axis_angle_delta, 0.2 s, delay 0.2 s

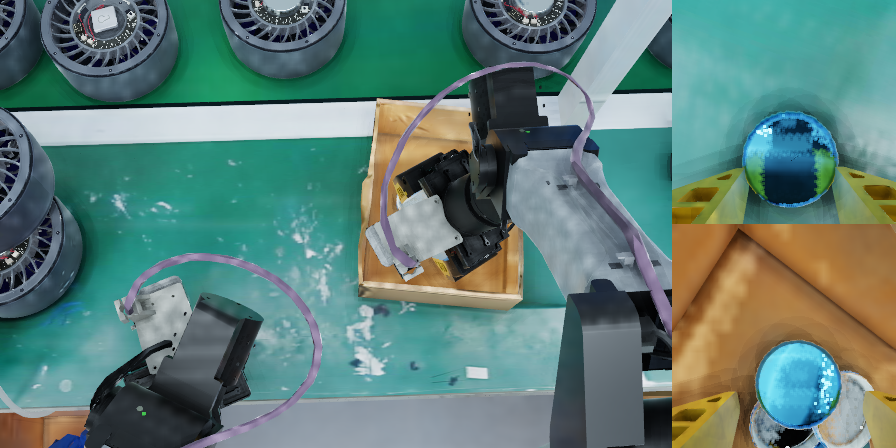R 290 -105 35, 8 35 -93, 85 46 25, 66. L 156 149 17, 39 16 -91, 36 -93 0, 44. Camera 52 0 816, 30 -1 -96, -3 -100 0

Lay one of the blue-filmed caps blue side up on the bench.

right position: -0.1 0.2 -0.7; rotation: 0.78 0.38 -0.50 2.0; gripper: 6.6
left gripper: 3.2
